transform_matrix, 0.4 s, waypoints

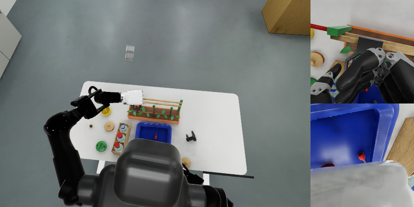R 244 29 54, 54 35 -77, -1 91 41, 34, tips -37 130 190, -36 185 197, -41 131 146, -61 134 136, -82 139 129. L 478 103 185, 0 0 -100, 17 -99 0, 77, tips 51 94 184, 52 201 192, 56 125 144, 76 130 135, 97 134 126. Camera -5 -34 1180, 44 2 -90, 8 -100 2
right matrix: -0.842 -0.007 0.540 0.244 0.217 0.912 0.349 0.029 -0.494 0.411 -0.766 0.054; gripper: 0.034; thumb: -0.037 0.130 0.190; index: -0.036 0.185 0.197; middle: -0.041 0.131 0.146; ring: -0.061 0.134 0.136; little: -0.082 0.139 0.129
left matrix: 0.986 0.166 -0.004 0.478 0.166 -0.986 0.003 0.103 -0.003 -0.003 -1.000 0.185; gripper: 0.077; thumb: 0.051 0.094 0.184; index: 0.052 0.201 0.192; middle: 0.056 0.125 0.144; ring: 0.076 0.130 0.135; little: 0.097 0.134 0.126

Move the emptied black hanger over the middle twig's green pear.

right matrix: -0.842 -0.007 0.540 0.244 0.216 0.912 0.348 0.029 -0.495 0.410 -0.767 0.054; gripper: 0.039; thumb: -0.037 0.131 0.190
left matrix: 0.986 0.166 0.000 0.474 0.166 -0.986 -0.001 0.101 0.000 0.001 -1.000 0.184; gripper: 0.082; thumb: 0.051 0.094 0.185
